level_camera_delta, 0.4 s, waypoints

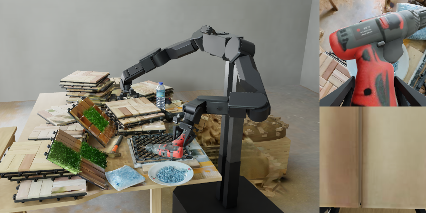R -214 806 2244, 17 92 -36, -90 0 -43, 100. L 94 691 1407, -40 83 -39, -70 -1 71, 57. Camera 878, 0 34 94, 100 0 0

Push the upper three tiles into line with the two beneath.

R511505459497487498499 L500500500500500500459
